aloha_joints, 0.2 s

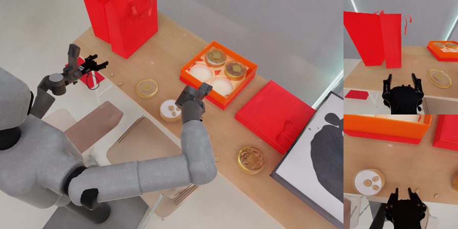R joints 95 53 -117 -84 142 40 -46, 497 -326 72, 22 -3 -98, -13 -99 0, 34. L joints 1 9 2 -103 -7 26 -6, 569 231 134, 96 -16 -25, -16 -99 1, 70. Camera -52 -515 1096, 45 25 -86, 47 -88 0
[0.021, 0.165, 0.028, -1.799, -0.128, 0.456, -0.107, 1.00, 1.665, 0.922, -2.050, -1.474, 2.476, 0.697, -0.797, 0.48]

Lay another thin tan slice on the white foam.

[0.021, 0.165, 0.028, -1.799, -0.128, 0.456, -0.107, 1.00, 1.625, 0.999, -2.014, -1.501, 2.514, 0.652, -0.865, 0.48]
